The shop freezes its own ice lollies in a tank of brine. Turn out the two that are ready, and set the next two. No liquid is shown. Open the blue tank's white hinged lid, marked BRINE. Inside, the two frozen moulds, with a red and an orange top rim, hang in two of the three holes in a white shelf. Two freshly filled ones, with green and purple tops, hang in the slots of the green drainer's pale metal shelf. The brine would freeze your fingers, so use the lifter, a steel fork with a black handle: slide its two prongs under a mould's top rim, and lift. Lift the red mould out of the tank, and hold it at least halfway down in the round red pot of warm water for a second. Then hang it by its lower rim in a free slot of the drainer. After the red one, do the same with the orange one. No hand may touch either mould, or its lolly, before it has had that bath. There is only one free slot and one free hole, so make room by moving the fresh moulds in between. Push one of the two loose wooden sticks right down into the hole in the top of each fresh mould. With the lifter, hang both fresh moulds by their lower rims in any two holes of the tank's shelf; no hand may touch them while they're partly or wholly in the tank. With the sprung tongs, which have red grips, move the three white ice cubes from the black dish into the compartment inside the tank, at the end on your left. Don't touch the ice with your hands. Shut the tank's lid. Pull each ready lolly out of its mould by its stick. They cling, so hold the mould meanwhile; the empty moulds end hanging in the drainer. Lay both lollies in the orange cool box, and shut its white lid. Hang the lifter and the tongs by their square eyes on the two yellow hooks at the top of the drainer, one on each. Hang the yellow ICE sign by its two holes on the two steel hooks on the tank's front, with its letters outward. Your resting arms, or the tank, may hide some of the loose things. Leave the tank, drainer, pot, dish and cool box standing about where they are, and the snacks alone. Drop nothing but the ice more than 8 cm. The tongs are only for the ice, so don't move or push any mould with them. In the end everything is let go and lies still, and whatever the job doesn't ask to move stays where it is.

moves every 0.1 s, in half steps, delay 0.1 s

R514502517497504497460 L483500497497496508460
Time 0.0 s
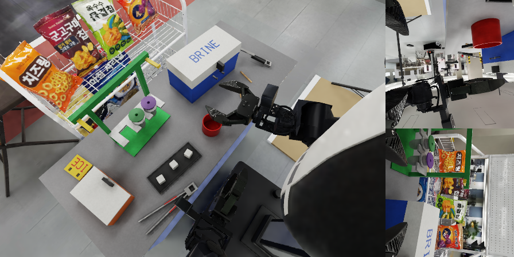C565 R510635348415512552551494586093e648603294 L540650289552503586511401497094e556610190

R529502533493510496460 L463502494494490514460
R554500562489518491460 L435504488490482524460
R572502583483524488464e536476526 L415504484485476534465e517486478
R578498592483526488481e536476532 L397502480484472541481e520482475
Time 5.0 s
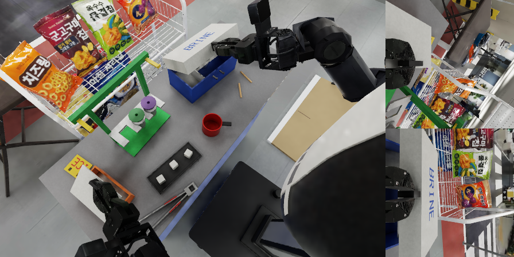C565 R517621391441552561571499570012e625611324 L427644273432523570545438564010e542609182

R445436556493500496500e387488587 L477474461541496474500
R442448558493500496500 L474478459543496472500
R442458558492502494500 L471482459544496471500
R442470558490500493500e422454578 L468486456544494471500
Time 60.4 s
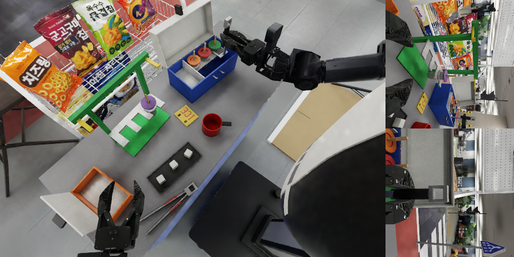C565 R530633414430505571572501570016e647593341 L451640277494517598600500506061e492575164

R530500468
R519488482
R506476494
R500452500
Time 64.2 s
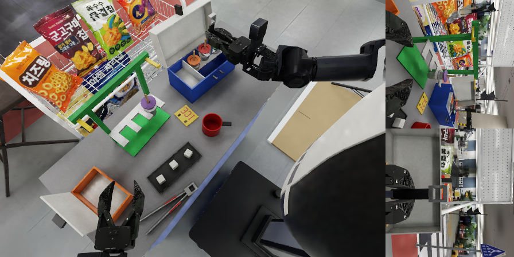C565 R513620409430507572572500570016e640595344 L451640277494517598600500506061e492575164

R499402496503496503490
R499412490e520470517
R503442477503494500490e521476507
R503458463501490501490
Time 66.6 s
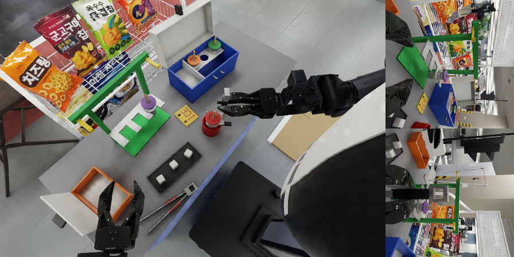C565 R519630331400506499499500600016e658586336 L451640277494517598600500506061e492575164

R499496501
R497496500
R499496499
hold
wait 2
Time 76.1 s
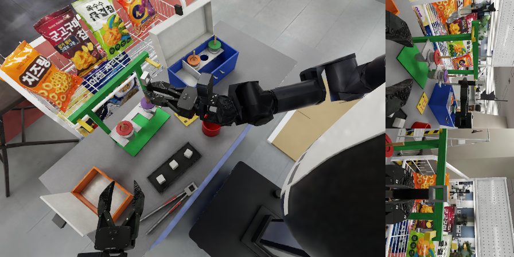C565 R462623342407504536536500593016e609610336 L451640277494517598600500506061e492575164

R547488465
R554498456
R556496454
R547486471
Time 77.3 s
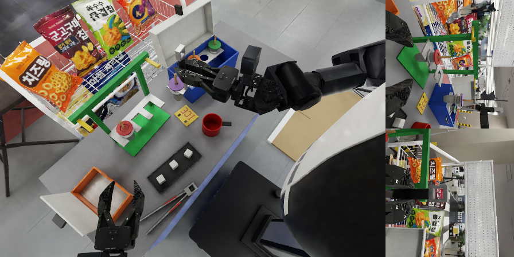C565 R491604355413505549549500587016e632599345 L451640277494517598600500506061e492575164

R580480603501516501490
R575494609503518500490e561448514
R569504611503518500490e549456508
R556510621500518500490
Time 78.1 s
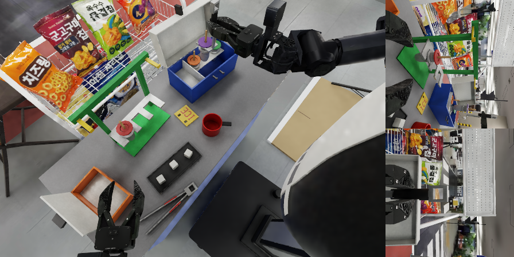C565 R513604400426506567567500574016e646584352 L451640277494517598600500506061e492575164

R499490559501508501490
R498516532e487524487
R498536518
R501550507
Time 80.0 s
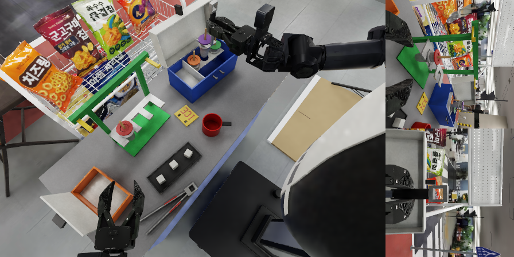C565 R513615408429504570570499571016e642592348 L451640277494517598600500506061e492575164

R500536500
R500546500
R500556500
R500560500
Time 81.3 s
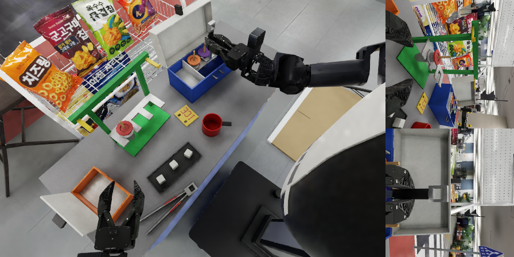C565 R513631409429504570570500571016e637599341 L451640277494517598600500506061e492575164

R500508497
R501506499
hold
hold
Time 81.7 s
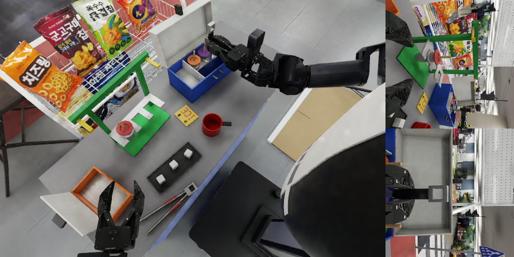C565 R513632408429504570570500571016e637599341 L451640277494517598600500506061e492575164

hold
R513502487
R524502474
R532500467
R535498464
R534498467
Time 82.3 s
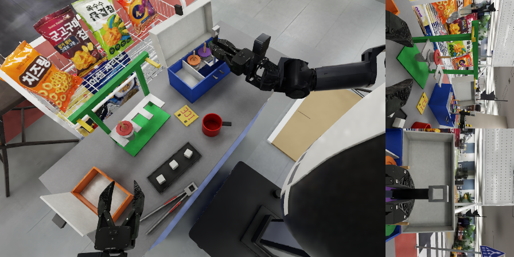C565 R518633402429505570570500571016e641598340 L451640277494517598600500506061e492575164

R532498469
R517486483
R504474496
R500452503
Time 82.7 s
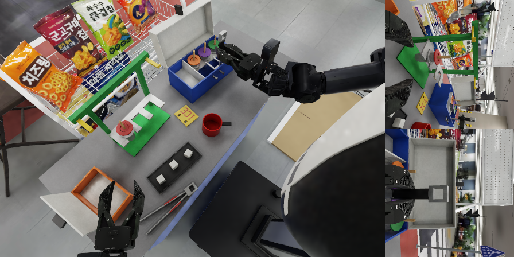C565 R522631398429505570570500571016e646594340 L451640277494517598600500506061e492575164

R501440501
R494442494e513482510
R487452487e506492503
R475470474
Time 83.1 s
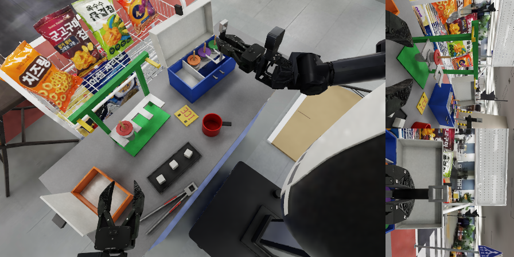C565 R521621397429505570570499571016e648592342 L451640277494517598600500506061e492575164

R461478463
R457482458500500503490
R460482461
R471500473
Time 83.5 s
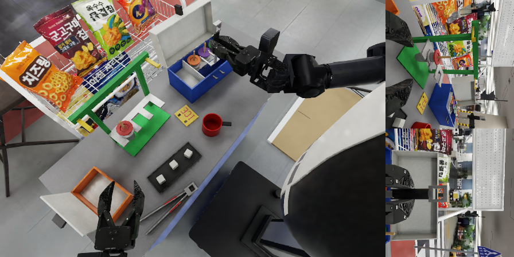C565 R514618390429505571571499571016e644595340 L451640277494517598600500506061e492575164

R480516483
R493532493
R497536497
R499522501
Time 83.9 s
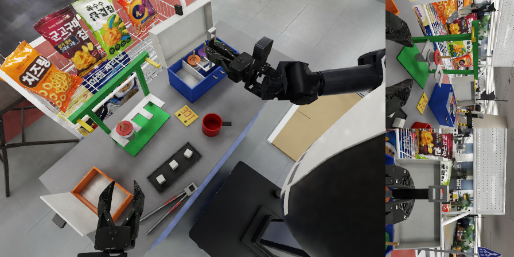C565 R511624388429504570571500571016e641599338 L451640277494517598600500506061e492575164

R499506501
R499496501
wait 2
R500514500
R500530500
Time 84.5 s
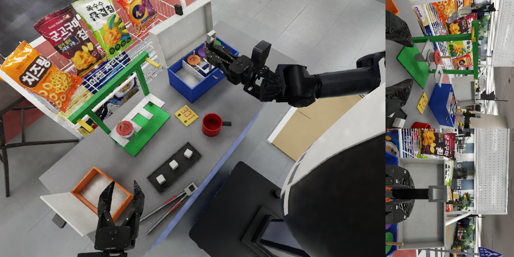C565 R511625388429504571571500571016e640600336 L451640277494517598600500506061e492575164

R496540504
R490534510
R481518521
R477506528
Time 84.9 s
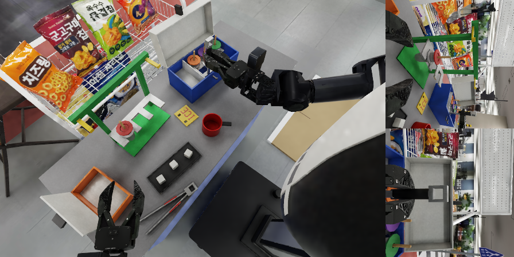C565 R509632389429505570570500571016e637603335 L451640277494517598600500506061e492575164

R473498532
R471498533
R473498532
R477498531
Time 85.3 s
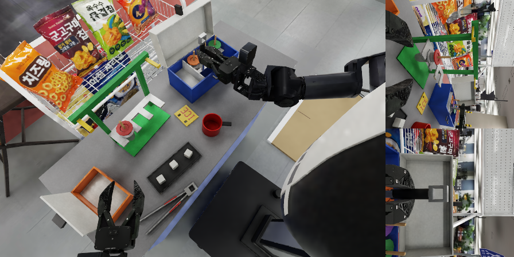C565 R503632395429504570570500571016e632605336 L451640277494517598600500506061e492575164

R487500518
R497500508
R500490503
R501478501
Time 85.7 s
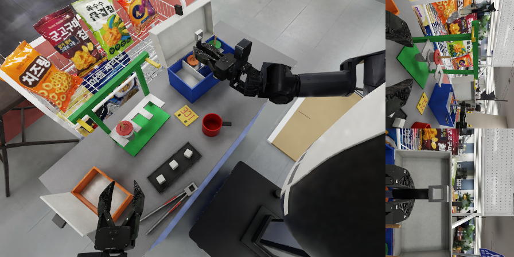C565 R501632397429505570570500571016e630605338 L451640277494517598600500506061e492575164

R501452501
R501440501
R501416501
R501402501e519480520
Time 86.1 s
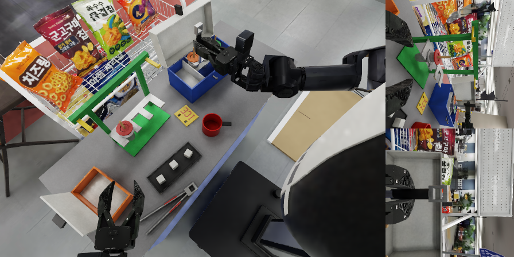C565 R501621398429506571571500571016e632602341 L451640277494517598600500506061e492575164

R500402497e515480519
R501408496
R504434485503494503490
R506448475503490503490
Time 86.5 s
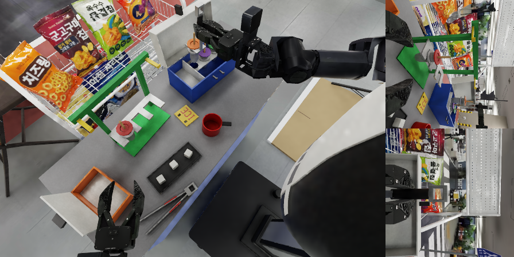C565 R501604396428504569570500572016e636597345 L451640277494517598600500506061e492575164

R515474449500482500490
R520476431501476501490
R527490404500468500490
R532500383500462500490
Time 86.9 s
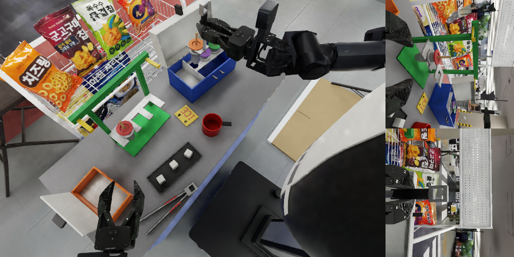C565 R505600382417504556556500583016e645588348 L451640277494517598600500506061e492575164

R535516375500458500490
R536528376499458499490
R537538380499460499490
R536538379499460499490e528470492
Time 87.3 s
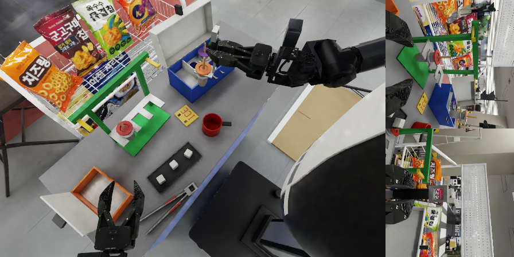C565 R511604356404502528528500596016e655577349 L451640277494517598600500506061e492575164

R533542390500462497490e520480492
R531532403499466499490
R524524427499476499490
R518520444499482499490
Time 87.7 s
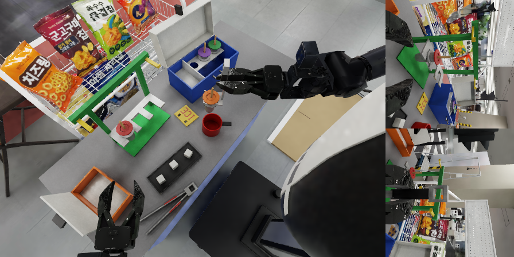C565 R517610336400504504504500600016e658574347 L451640277494517598600500506061e492575164

R512530466500488500490
R506544483
R501560496
R500566500
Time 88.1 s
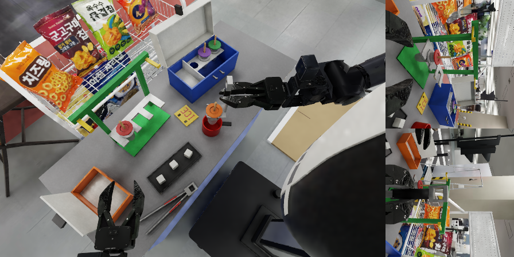C565 R519619330400504498498500600016e658578344 L451640277494517598600500506061e492575164

R501564504
R499554504
R499528504
R500506503
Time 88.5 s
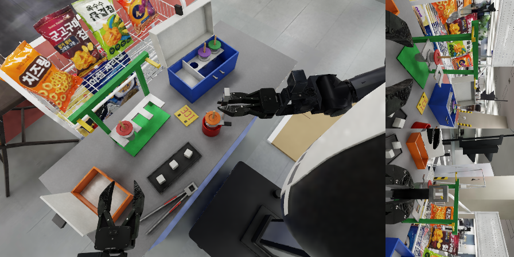C565 R519630331400504498498500600016e657585338 L451640277494517598600500506061e492575164

R499496501
R500496500
R500496500
R500496500
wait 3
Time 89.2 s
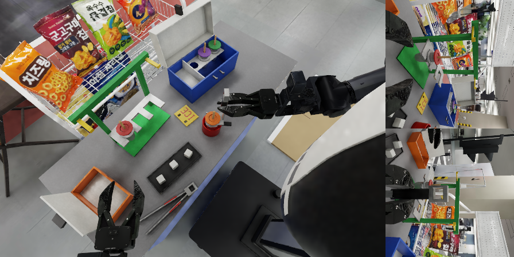C565 R519630331400504498498500600016e657586338 L451640277494517598600500506061e492575164

hold
hold
hold
hold
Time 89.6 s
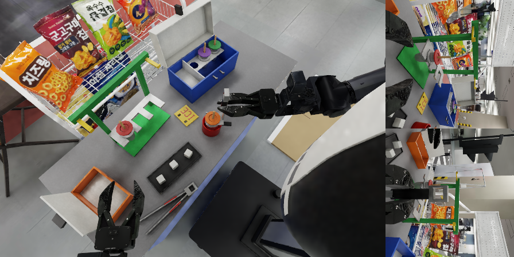C565 R519630331400504498498500600016e657586338 L451640277494517598600500506061e492575164

hold
hold
hold
hold
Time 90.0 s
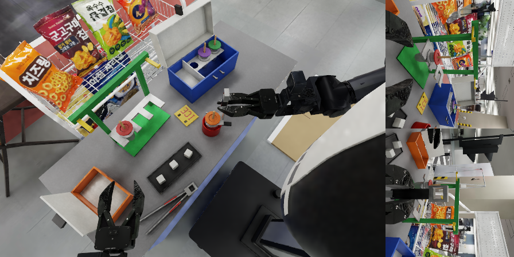C565 R519630331400504498498500600016e657585338 L451640277494517598600500506061e492575164

R500478500
R500456500
R500430500
R500420500
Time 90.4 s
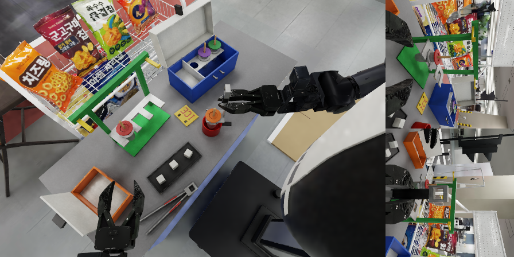C565 R519622331400504499499500600016e658581342 L451640277494517598600500506061e492575164

R494428497
R490448496
R477478497499504501490
R465496498499510501490
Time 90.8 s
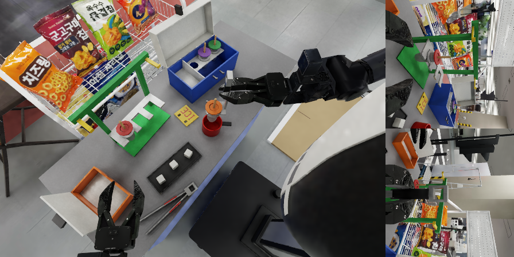C565 R517611331400503500500500600016e657577346 L451640277494517598600500506061e492575164

R438510499499516501490
R418516499500520500490
R397522500499526501490
R381528498499530501490
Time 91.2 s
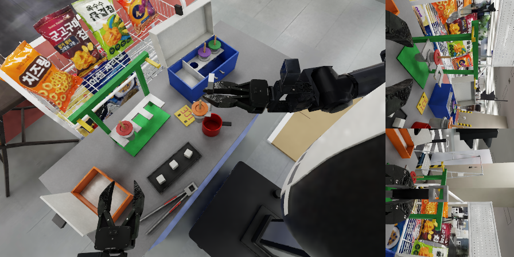C565 R501615332401504515515500599016e649594335 L451640277494517598600500506061e492575164

R384528495499528501490
R394524494499526501490
R415520501500518500490
R431516506500510500490
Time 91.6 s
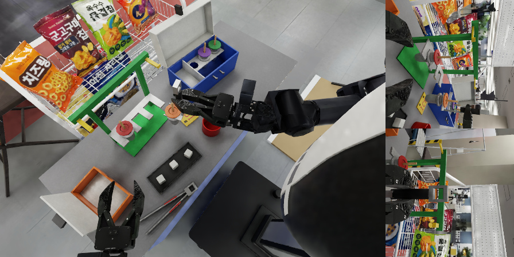C565 R480620331406503533533501594016e630611322 L451640277494517598600500506061e492575164

R447510520501506499490
R456506520
R476502515
R491500506
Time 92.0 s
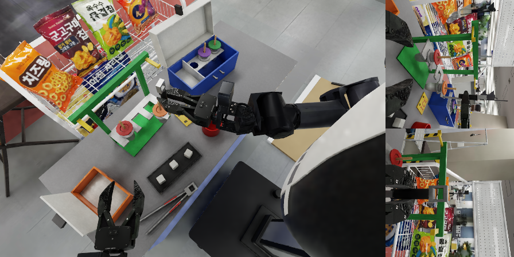C565 R472621336407503536536500593016e621614320 L451640277494517598600500506061e492575164

R497502497
R497500497
R497500497
R497500497
R497500497
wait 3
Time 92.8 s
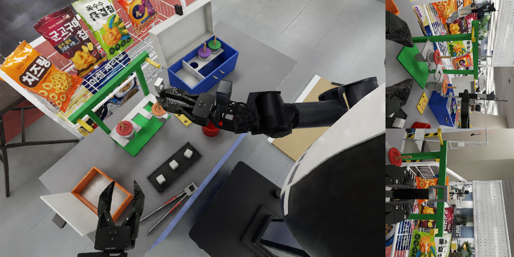C565 R472622335407504536536500593016e619614320 L451640277494517598600500506061e492575164

hold
R487500510
R474500517
R467500526
R467502529
R467502529
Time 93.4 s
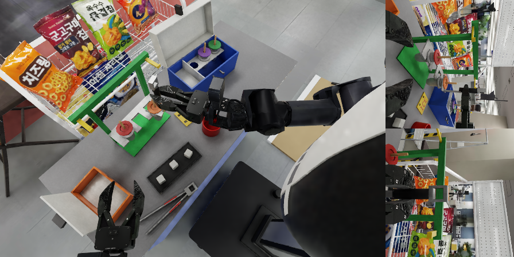C565 R466622339407504535535500594016e614614322 L451640277494517598600500506061e492575164

R468502528e466496525
R480510519e476496524
R490518510
R497528503
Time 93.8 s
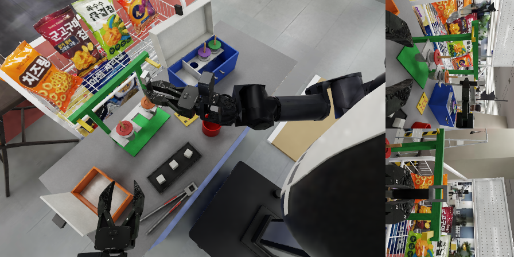C565 R461623343407503536536500593016e609614324 L451640277494517598600500506061e492575164

R499526501
R500518500
R503512500e498498510
R500504500e500498511
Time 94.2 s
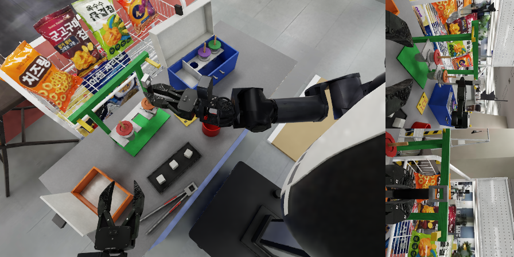C565 R461626342407503536536501593016e609614324 L451640277494517598600500506061e492575164

R501506501
R503506503
R503506503
R503506503
R501504501
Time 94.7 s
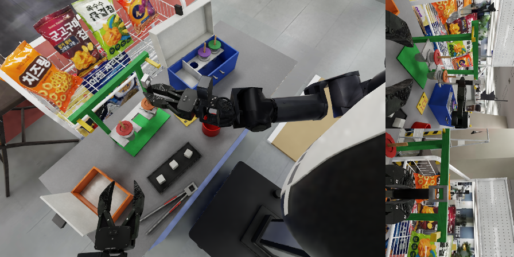C565 R461626343407503536536500593016e609614325 L451640277494517598600500506061e492575164

R501504501
hold
hold
hold
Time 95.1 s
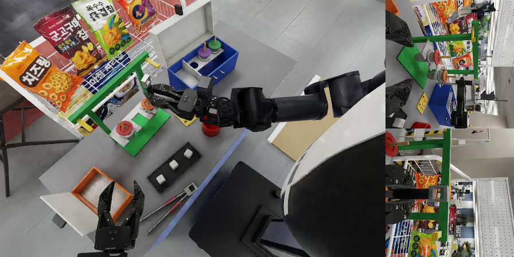C565 R461627343407504536536500593016e611614325 L451640277494517598600500506061e492575164

hold
R524500490
R547500480
R567500469
R577498464
R571498467
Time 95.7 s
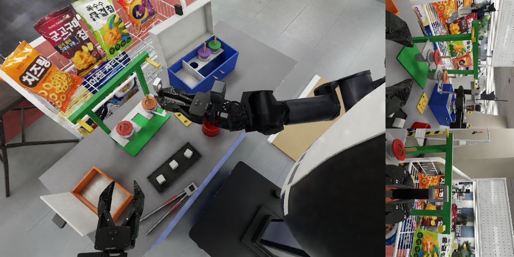C565 R474627338407504536536500593016e619613325 L451640277494517598600500506061e492575164

R558498471
R545496498500502503490
R536500520500506500490
R522502540500512500490
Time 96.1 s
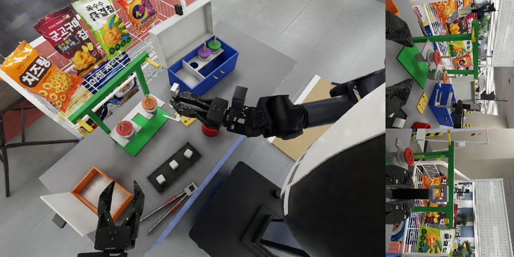C565 R484628337408504538538500593016e628611324 L451640277494517598600500506061e492575164

R511498545501516501490
R489500552501524501490
R472500555500530500490
R460496550500528503490
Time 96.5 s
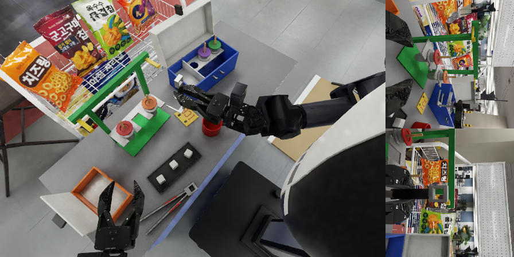C565 R483629347415504553553500585016e625612321 L451640277494517598600500506061e492575164

R458494546500524503490
R460498539500514500490
R460494533
R476494521e474498519
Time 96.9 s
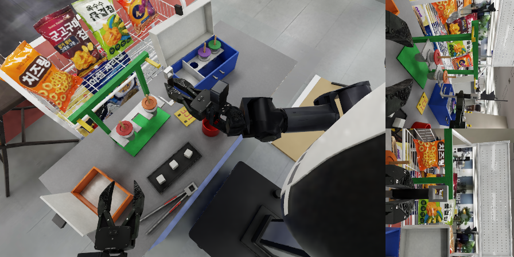C565 R476629355421504562562500579016e614615318 L451640277494517598600500506061e492575164

R490494507e490498515
R496496499
hold
hold
